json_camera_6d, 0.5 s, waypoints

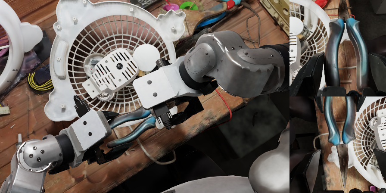R 24 13 607, -42 41 81, -42 -88 23, 68. L -44 62 637, 76 -19 62, 43 87 -26, 55. Camera 782, 0 -23 -97
{"right": {"position": [0.024, 0.013, 0.607], "rotation": [-0.803, 0.244, -0.545, -0.421, -0.878, 0.228], "gripper": 0.068}, "left": {"position": [-0.044, 0.062, 0.637], "rotation": [0.486, -0.459, -0.743, 0.428, 0.867, -0.256], "gripper": 0.055}}

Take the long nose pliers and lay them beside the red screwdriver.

{"right": {"position": [0.022, 0.013, 0.606], "rotation": [-0.799, 0.246, -0.548, -0.423, -0.878, 0.222], "gripper": 0.068}, "left": {"position": [-0.047, 0.056, 0.634], "rotation": [0.490, -0.446, -0.749, 0.435, 0.870, -0.233], "gripper": 0.038}}
